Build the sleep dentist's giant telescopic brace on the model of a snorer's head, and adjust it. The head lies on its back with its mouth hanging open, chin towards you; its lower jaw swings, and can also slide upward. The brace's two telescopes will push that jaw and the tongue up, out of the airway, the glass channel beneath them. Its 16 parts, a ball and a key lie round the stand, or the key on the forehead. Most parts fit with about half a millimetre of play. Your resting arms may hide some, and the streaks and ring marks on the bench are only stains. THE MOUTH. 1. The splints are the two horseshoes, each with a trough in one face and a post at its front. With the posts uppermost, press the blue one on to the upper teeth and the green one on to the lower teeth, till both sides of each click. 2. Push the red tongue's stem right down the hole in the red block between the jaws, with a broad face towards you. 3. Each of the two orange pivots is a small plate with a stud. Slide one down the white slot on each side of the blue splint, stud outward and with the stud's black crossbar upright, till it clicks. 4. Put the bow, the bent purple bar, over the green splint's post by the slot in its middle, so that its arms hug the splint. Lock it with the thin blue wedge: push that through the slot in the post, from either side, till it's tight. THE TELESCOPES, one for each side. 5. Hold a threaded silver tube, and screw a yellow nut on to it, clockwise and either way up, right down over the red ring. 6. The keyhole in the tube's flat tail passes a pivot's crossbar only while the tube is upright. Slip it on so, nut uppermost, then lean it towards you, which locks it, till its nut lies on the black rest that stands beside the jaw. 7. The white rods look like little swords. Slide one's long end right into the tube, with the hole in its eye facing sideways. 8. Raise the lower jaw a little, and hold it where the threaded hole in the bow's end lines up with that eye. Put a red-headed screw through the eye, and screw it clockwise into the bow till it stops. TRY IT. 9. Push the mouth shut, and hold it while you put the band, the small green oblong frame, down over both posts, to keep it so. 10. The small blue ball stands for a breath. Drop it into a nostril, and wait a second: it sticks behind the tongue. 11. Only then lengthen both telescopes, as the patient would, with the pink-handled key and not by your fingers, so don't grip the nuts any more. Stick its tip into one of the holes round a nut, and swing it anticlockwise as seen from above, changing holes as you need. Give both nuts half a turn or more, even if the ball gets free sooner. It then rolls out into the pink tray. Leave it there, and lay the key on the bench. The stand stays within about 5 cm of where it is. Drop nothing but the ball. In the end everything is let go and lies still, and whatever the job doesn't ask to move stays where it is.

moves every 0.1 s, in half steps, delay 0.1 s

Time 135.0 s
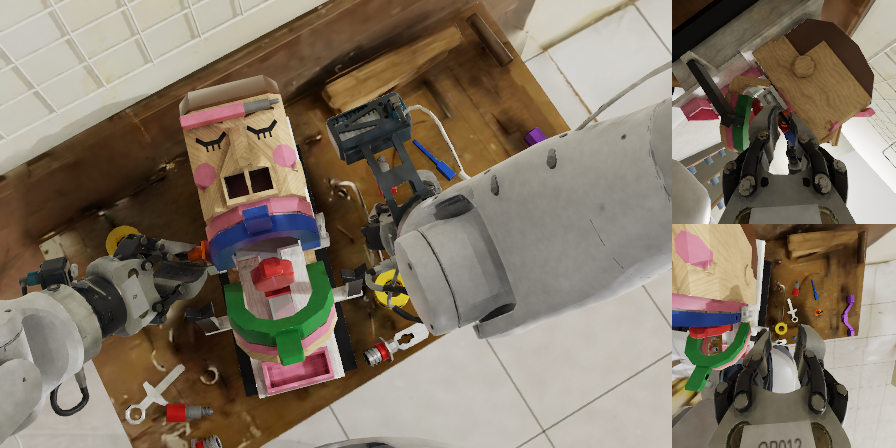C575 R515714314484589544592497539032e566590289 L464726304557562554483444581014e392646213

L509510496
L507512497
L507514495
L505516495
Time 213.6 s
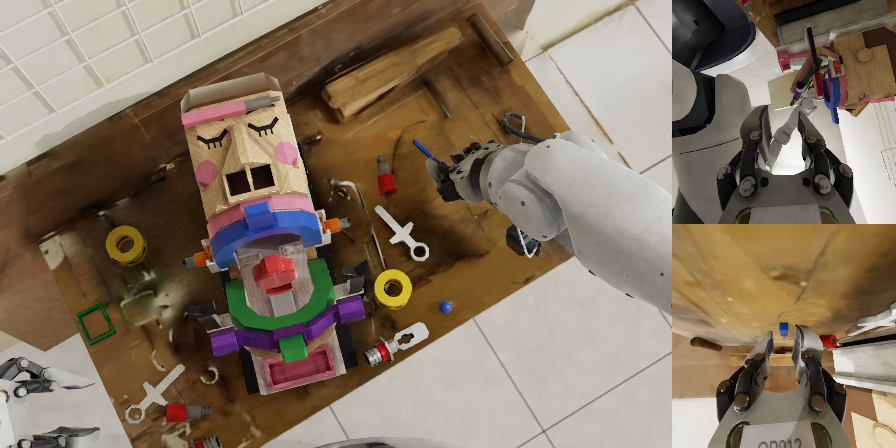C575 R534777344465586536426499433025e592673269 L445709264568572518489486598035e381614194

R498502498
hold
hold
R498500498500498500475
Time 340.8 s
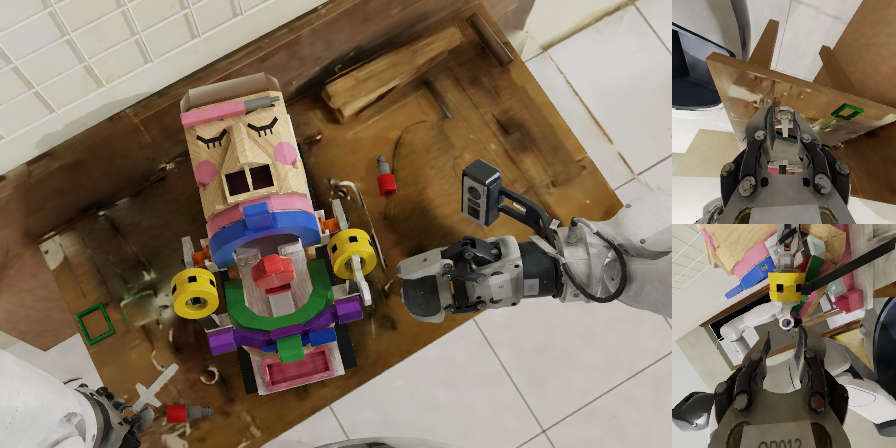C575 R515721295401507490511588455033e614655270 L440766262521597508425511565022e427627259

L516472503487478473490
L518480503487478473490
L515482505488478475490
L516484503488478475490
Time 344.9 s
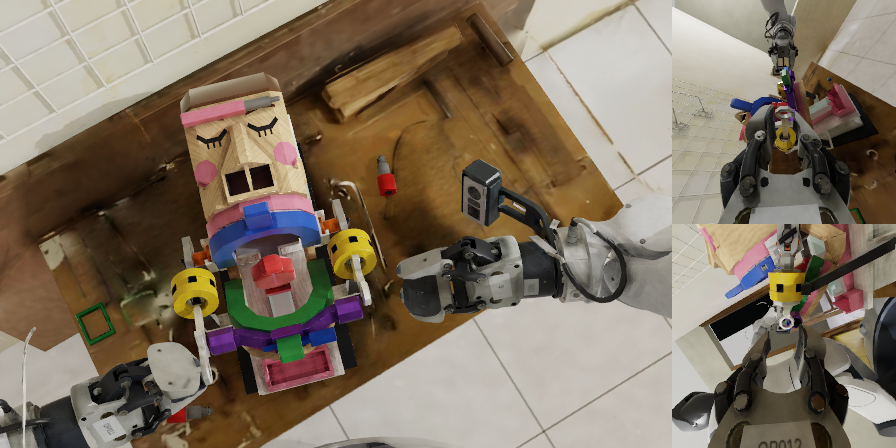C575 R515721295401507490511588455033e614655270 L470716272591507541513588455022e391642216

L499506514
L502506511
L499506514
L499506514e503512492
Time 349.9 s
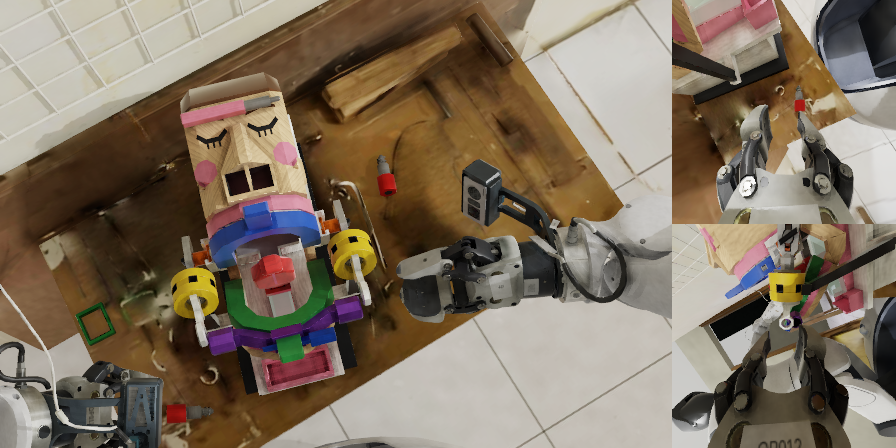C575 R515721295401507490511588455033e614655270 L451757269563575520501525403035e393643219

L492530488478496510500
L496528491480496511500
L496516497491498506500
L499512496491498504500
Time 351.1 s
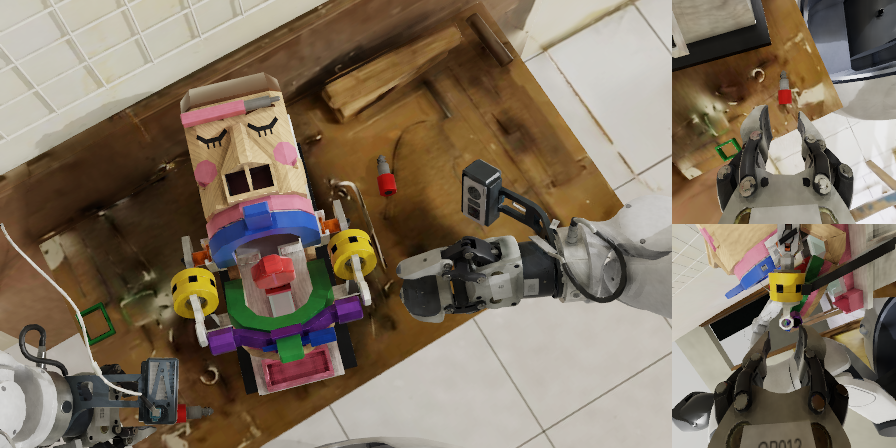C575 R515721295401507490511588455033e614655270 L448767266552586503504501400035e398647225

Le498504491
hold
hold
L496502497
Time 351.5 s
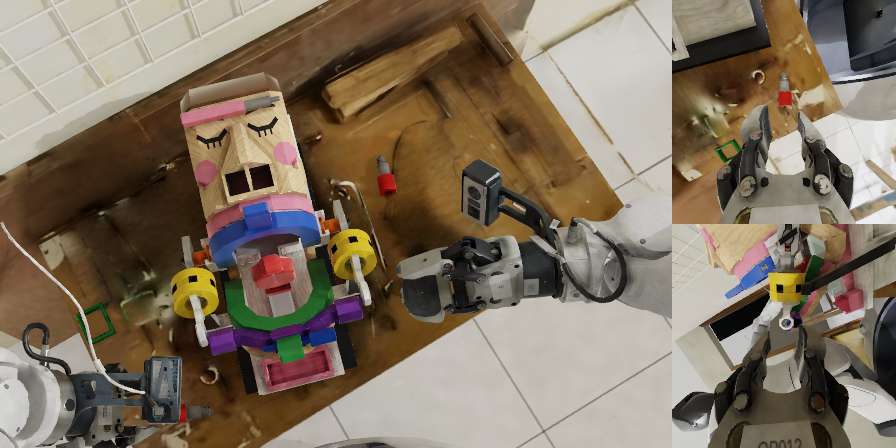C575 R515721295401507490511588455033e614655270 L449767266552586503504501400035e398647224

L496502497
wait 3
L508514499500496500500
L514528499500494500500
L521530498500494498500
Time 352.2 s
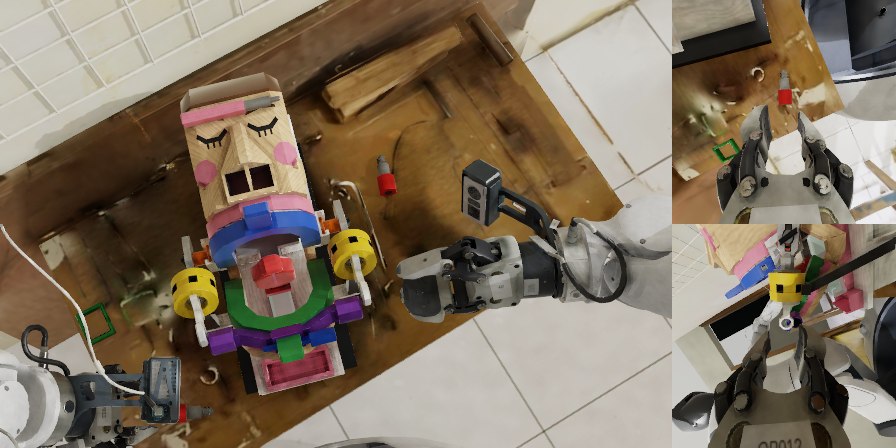C575 R515721295401507490511588455033e614655270 L449769266551586504506501400035e399648224

L516520499
L514516503
L513514505
L514512503
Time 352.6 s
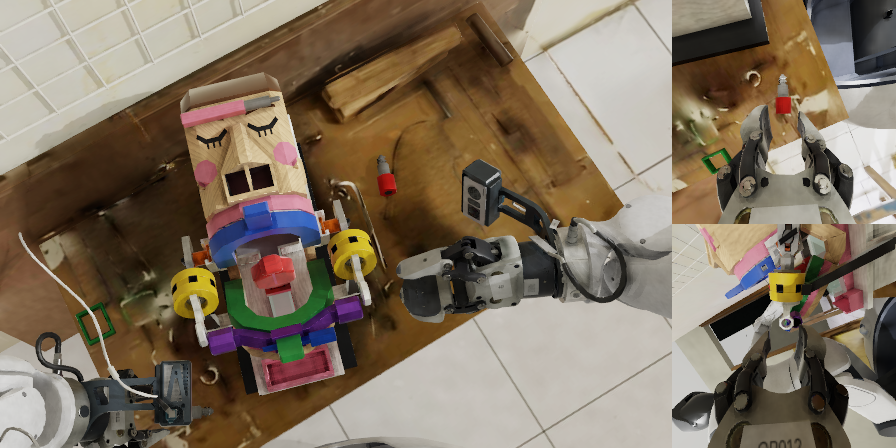C575 R515721295401507490511588455033e614655270 L452773265552586505508501400035e402652225

L512512502
L514512503
L512512502
L512510502
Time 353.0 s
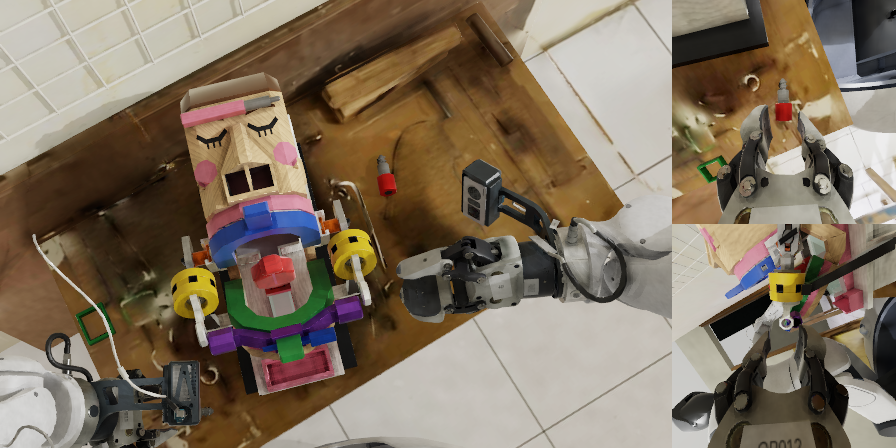C575 R515721295401507490511588455033e614655270 L453776265552586505508501400035e404654225

L508504503
L506500503
L504500503
L504500503
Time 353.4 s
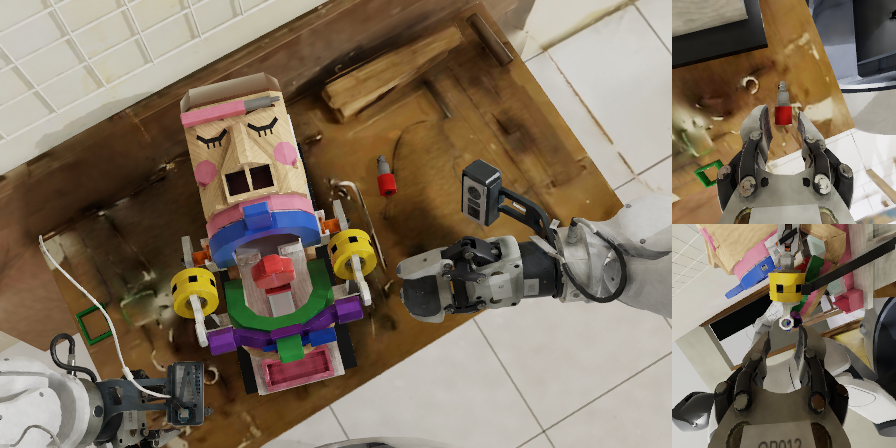C575 R515721295401507490511588455033e614655270 L454777265552586505508501400035e405655226

L506500503
L506498501
L506498501
L504498501
L502500502
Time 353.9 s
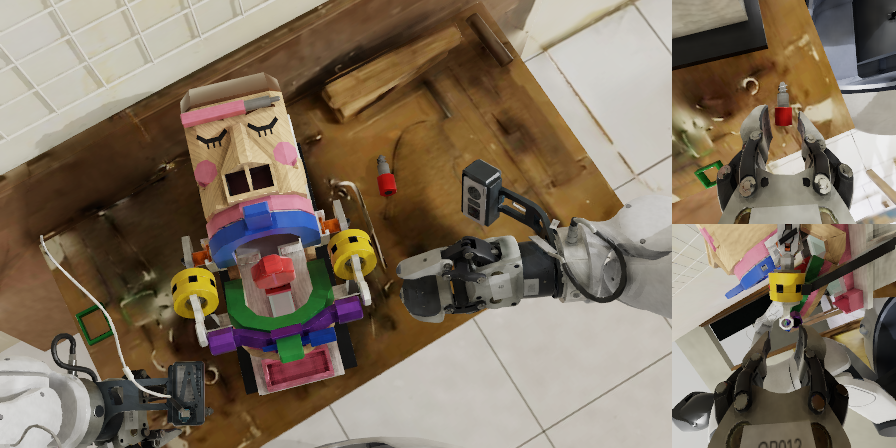C575 R515721295401507490511588455033e614655270 L454777265552585505508501400035e405655226

hold
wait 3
L504500503500498500474
L504500501500498500474
L502500500500500500483
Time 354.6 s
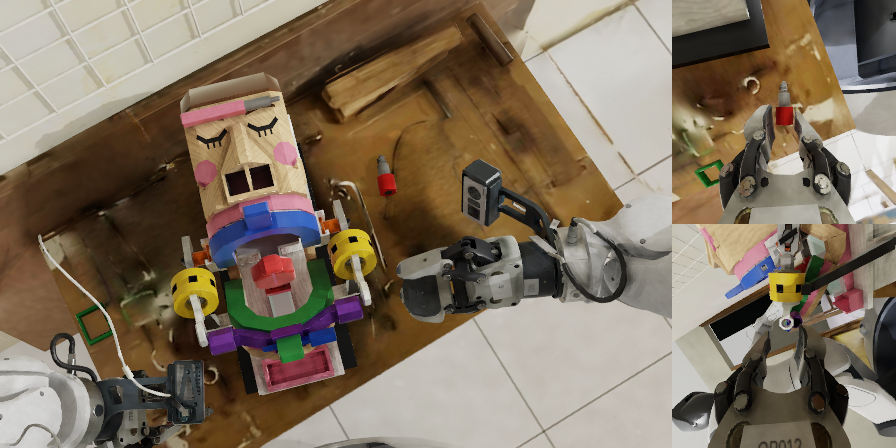C575 R515721295401507490511588455033e614655270 L454777266552586505509501400025e405655226

L502498498500500500487
L502498500500500500487
L502498500500500500487
hold
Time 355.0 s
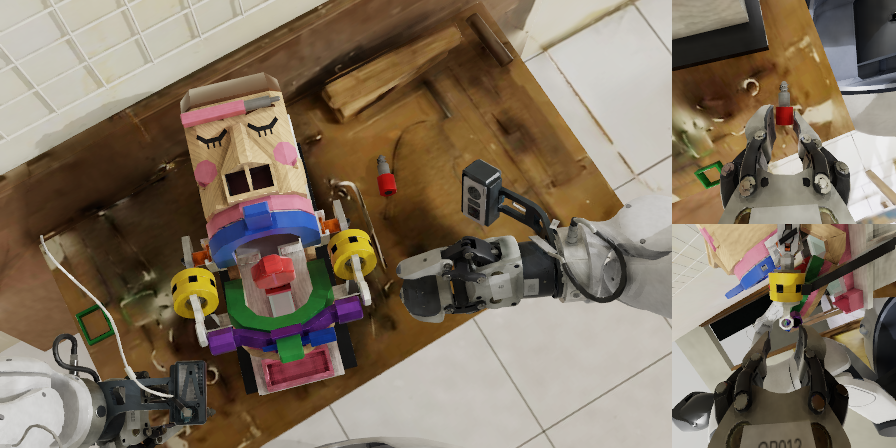C575 R515721295401507490511588455033e614655270 L454777266552586505509501400023e405655226

hold
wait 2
R493506472509504494466 L486474501
R484514444519508485467 L472450499
R485506446512506490479 L475456502
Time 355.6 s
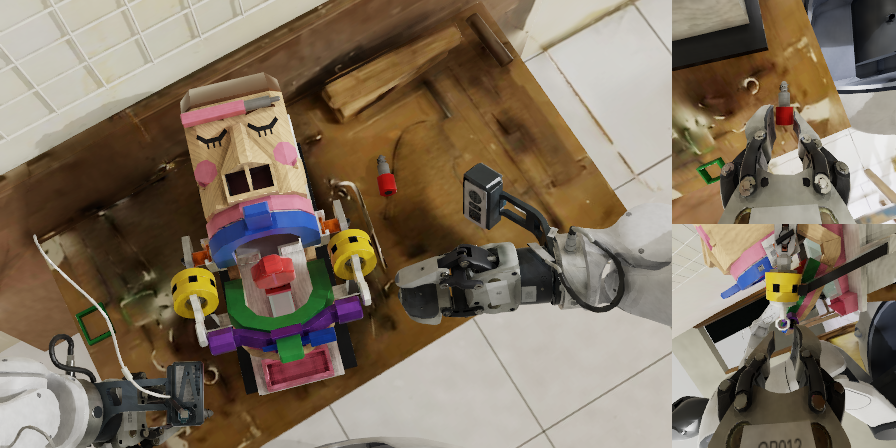C575 R514723292401512493514590459011e616654269 L453774265551586505509500400023e403653225

R481502458511504494500 L487452506498498498490
R476510463516506489500 L492438509493498495490
R479506461514506490500 L489442514495496495490
R476508467512506490500 L496440520493494495490
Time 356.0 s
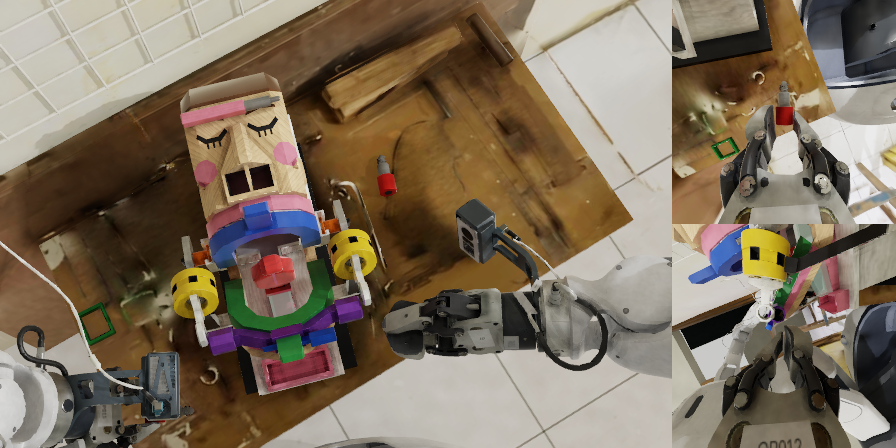C575 R510725284402520499520593469000e619652267 L449763266553585503510497401023e396646223

R473516471514506488500 L503434515487494492490
R469516468514504488500 L504432525489494492490
R467518470514504488500 L502432525489492492490
R464522473514506488500e489524494 L502430523489492492490
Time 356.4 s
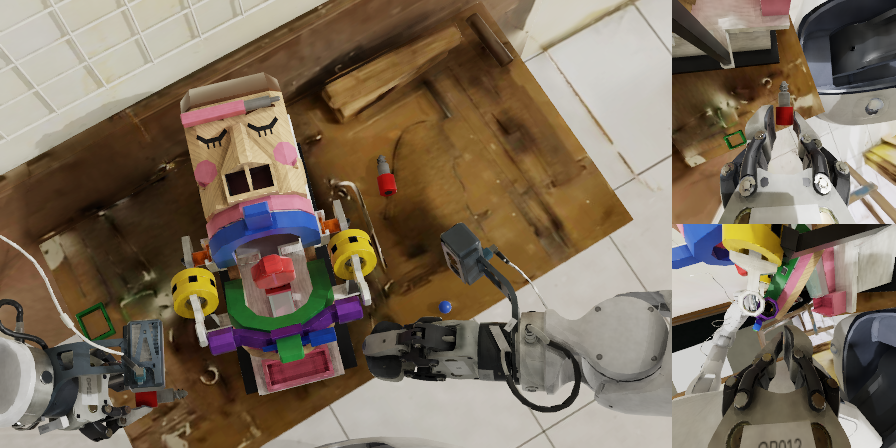C575 R505728279404528507526594479000e619653267 L450751269558582499515488402023e393640222

R464522473512506488500e487528494 L500432522489494492490
R462522477512506488500 L502432523489494492490
R457524478514506488500 L502430523489492492490
R459524478514504490500 L502434523489494494490
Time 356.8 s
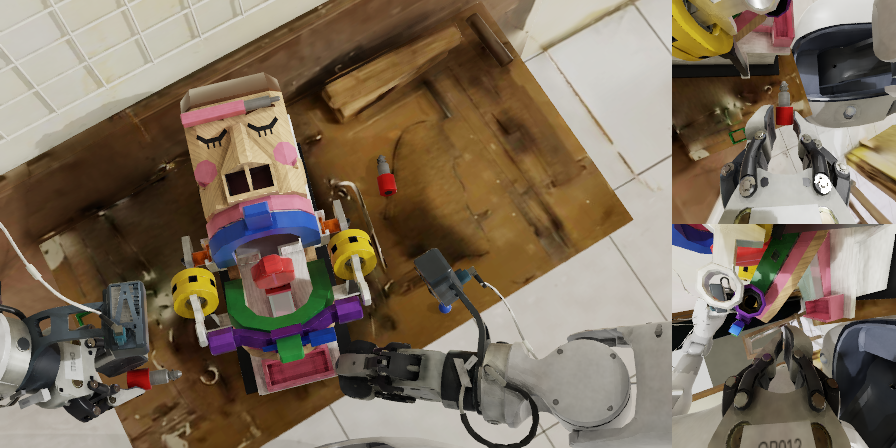C575 R498733275408536515534593488000e615657267 L450737273563578495519478404023e391634222

R470512488507502495500 L502442521491494494490
R479502502 L503448517493494495490
R486500512 L502458513493496495490e499470514
R488498512 L502466511492498497490e501470518
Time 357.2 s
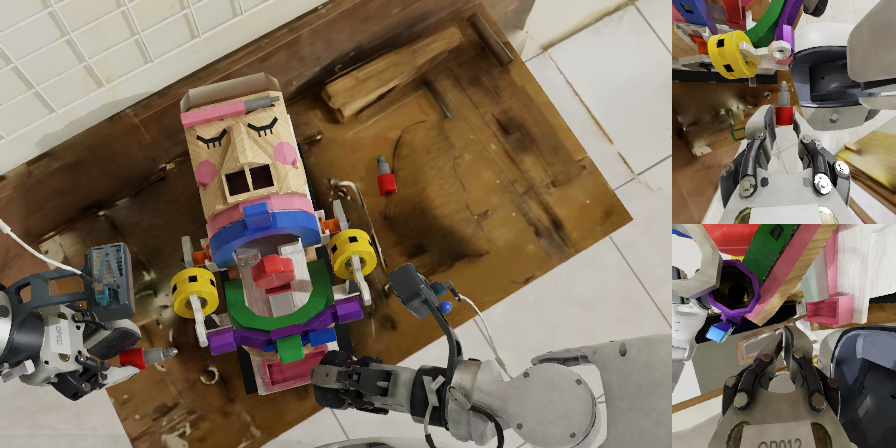C575 R492735274409538518536593491000e611661268 L451725277567574493523470407023e390630223

R490500510 L501476506494498499490
R493500507 L499486504
R497500506 L506498501
R499502504 L510506500
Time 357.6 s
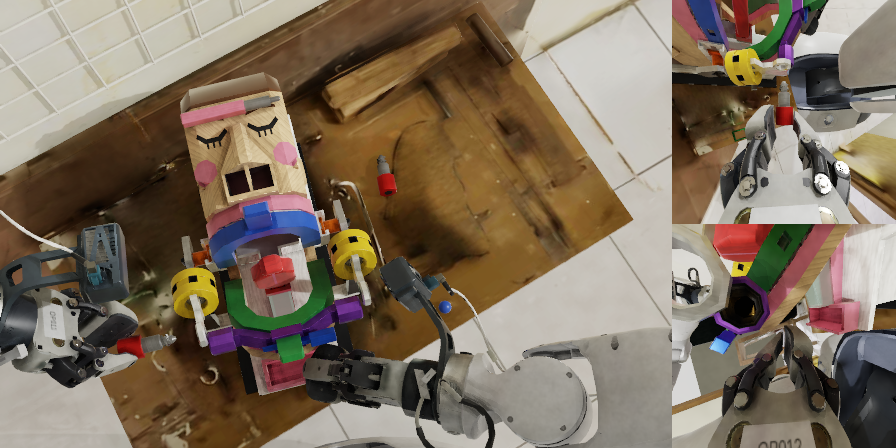C575 R490734275409537518536593491000e610662268 L452721278568573492524467409023e390626225

L514508501e510490522
L514508501e510488524
L510508500
L510508502
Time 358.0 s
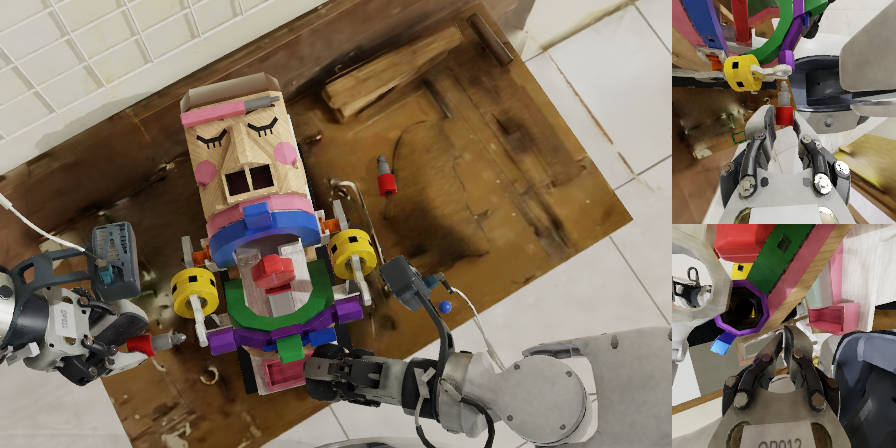C575 R490734275409538518537593491000e610662269 L454722279568573492524467409023e391625228

L508504499
L502504498
L501502496
L501502496
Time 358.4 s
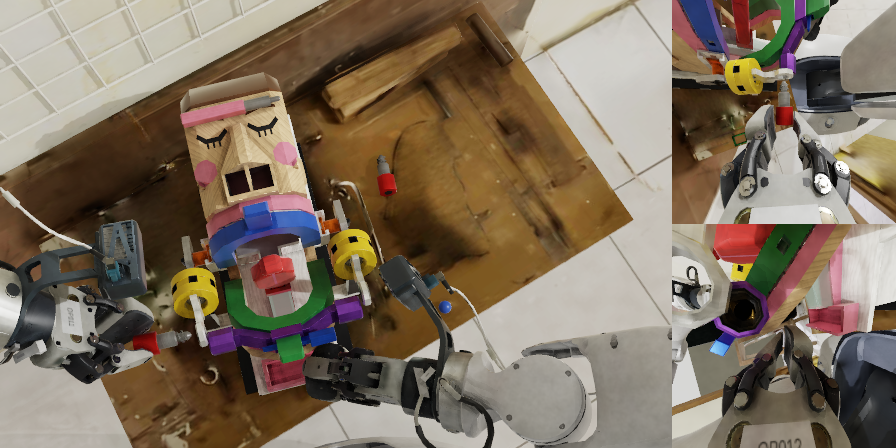C575 R490735276409538518537593491000e610661269 L455722279568573492524467409023e391625229

L501502496
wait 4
R497486504
R496474509
R496464511
R498462512
R496474509
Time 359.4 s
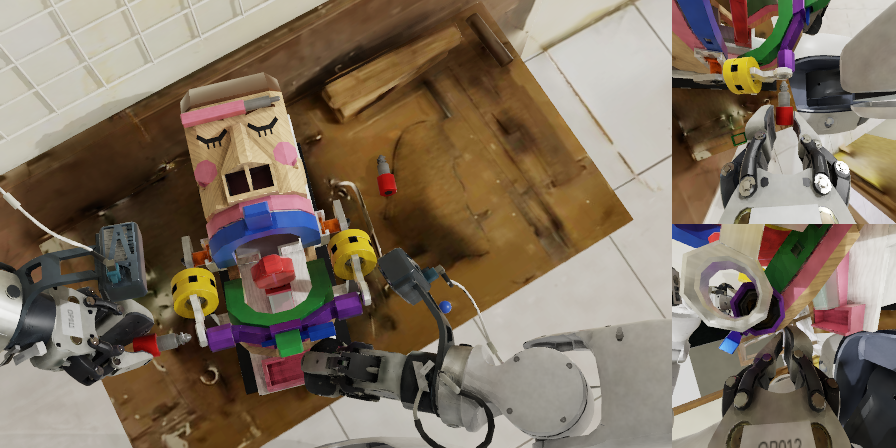C575 R490731277409539518538592491000e611660269 L455722279568573491524467409023e391625229

R497486506
R497494504
R497494504
R499496504
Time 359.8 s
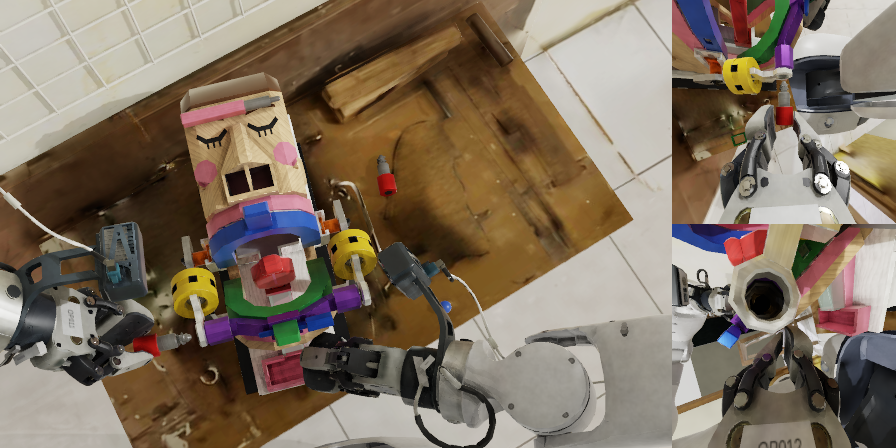C575 R490729277409538518537592491000e612659269 L455722279568573491524467409023e391625229

R499496504
R497494504
R497494504
R499496504
R499496504
R497494504
R497494504
R499496504
R499496504 L508500503498500502490
R497494504 L515500505499500504490
R497494504 L511500504
R499496504 L510498502
R499496504 L512500502e506488513
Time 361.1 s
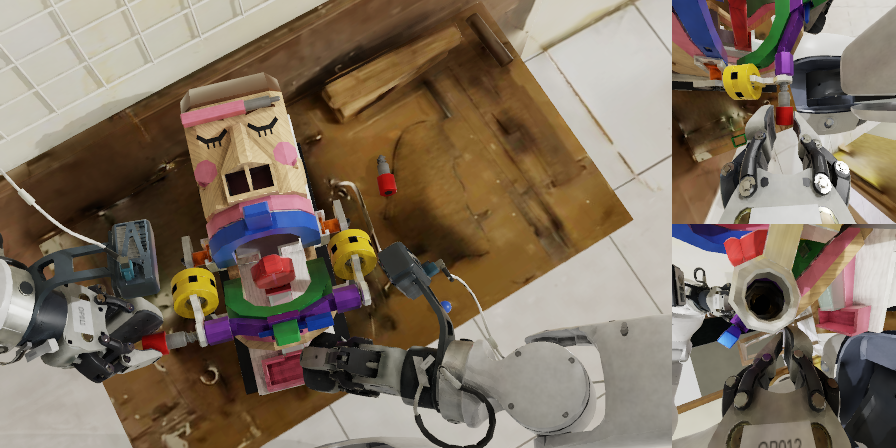C575 R490729277409538518537592491000e612659269 L457723279567574491524467409023e392624230

R497494504 L514498503e507488516
R497494504 L510500502511500504490
R499496504 L509500504523500506490
R499496504 L508496499514500503490
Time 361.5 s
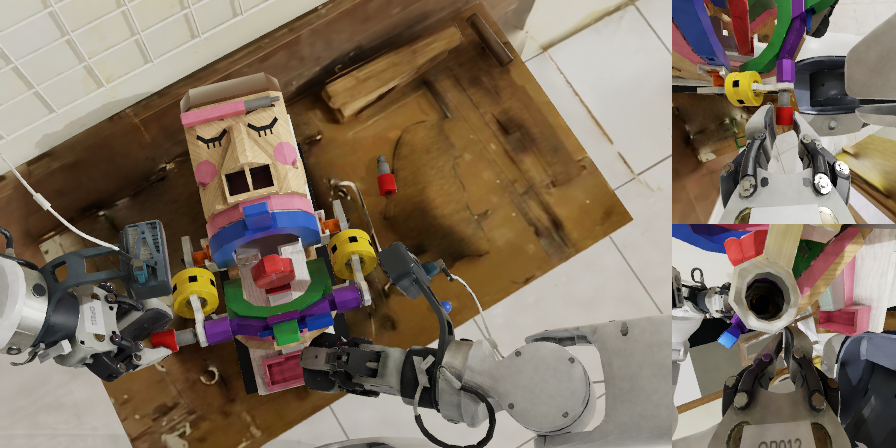C575 R490729277409538518537592491000e612659269 L460723280565576495525473407023e392623231

R498494502 L506494501
R497494504 L499498504
R499496504 L497498504
R499496504 L499498504
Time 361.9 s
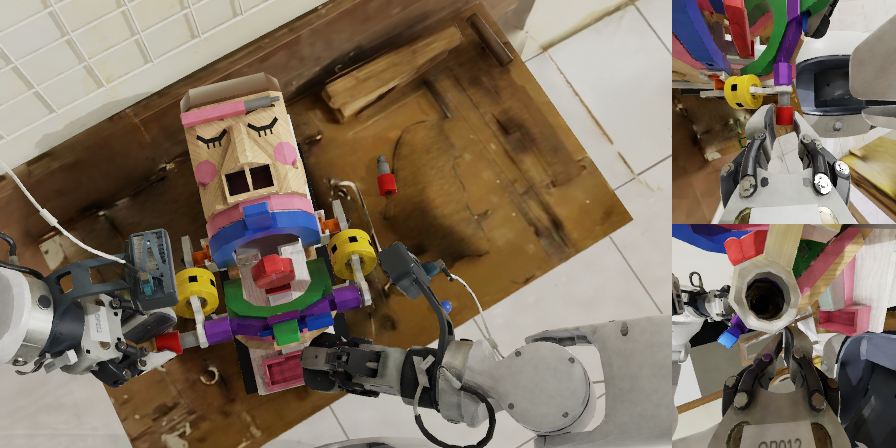C575 R490729277409538518537592491000e612659269 L461723280564576498525476406023e391622229

R497496504 L499498504
R497496504 L499498504
R499494504 L499498504
R500494502 L499498504
R500496502
R500496502
R500496502
R500496502
R500496502 L500498500515500505490
R500496502 L500498502528500511490
R500496502 L504496499533500510490
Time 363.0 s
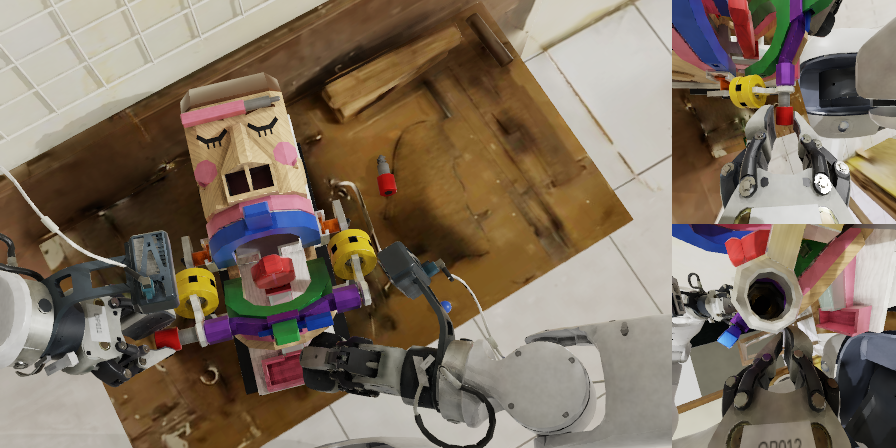C575 R490729277409538518537592491000e612659269 L460723281561579506526487404023e390622227

R498498502 L506496501535500508490
L506498499535500508490
L509498498533500508490
L508498499533500506490
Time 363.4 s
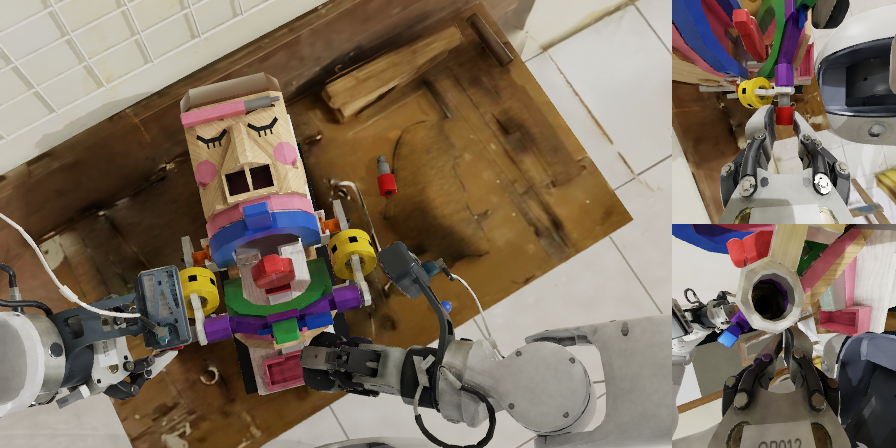C575 R490728278409538518537592491000e612659269 L461722281556579524526511404023e387621220

L508498499535500507490
L505502497535500508490
R500502500502500500500 L505502497535500508490
R500504500504500501500 L505502495535500508490e495522473
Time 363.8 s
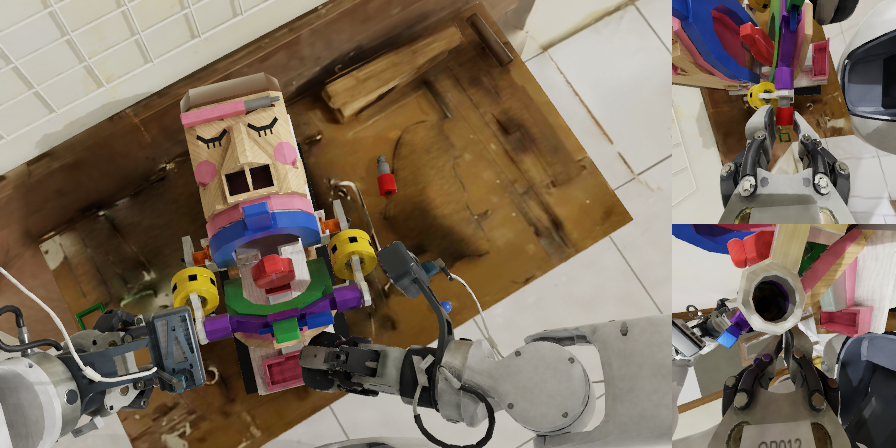C575 R490728278409538518537593492000e612659269 L461722282552574544524537410023e385623215

R502504498 L503502494535500508490e496526475
L505500495533500506490
L505500497533500506490
L505502495533500508490
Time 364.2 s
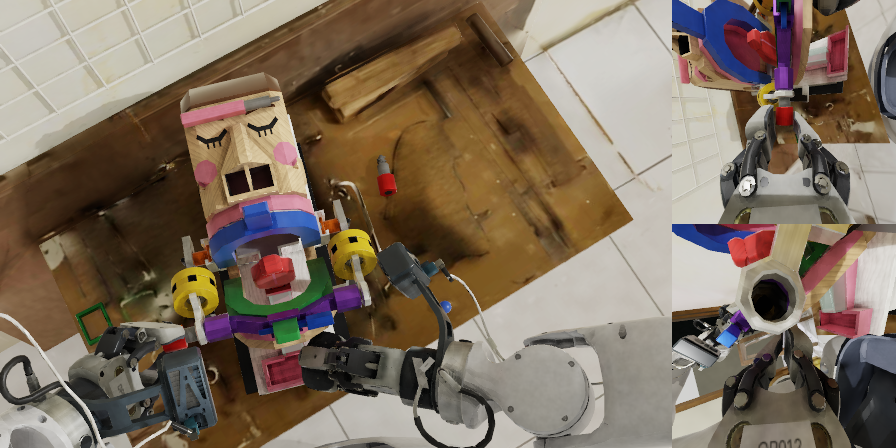C575 R490728278409537519536593493000e612659269 L461722282547563562520561423023e385627212

L505502495533500508490
L505504495518500503490
L505504493
L503502496
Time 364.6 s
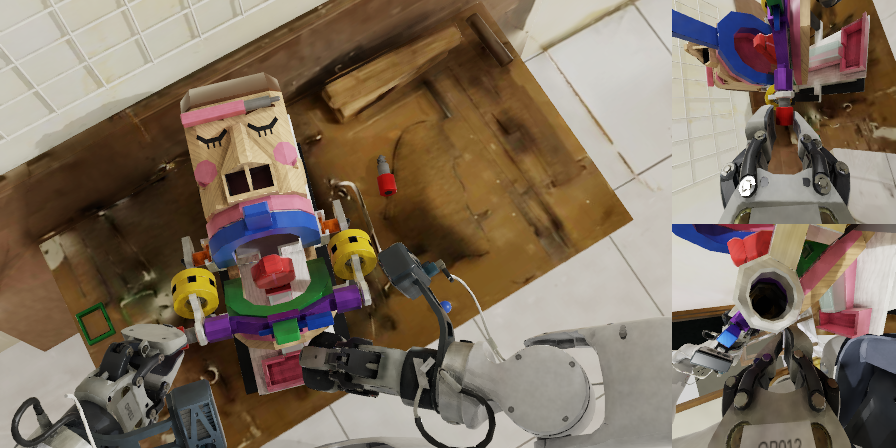C575 R490729278409537519537593493000e612659269 L462722282544553572518574435023e386630211

L503500496
L503500496
hold
L502500498
hold
hold
L503500496
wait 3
R498502500 L502500498
R498502500502500500500 L502502498
hold
R500500500 L502502498502500500490
hold
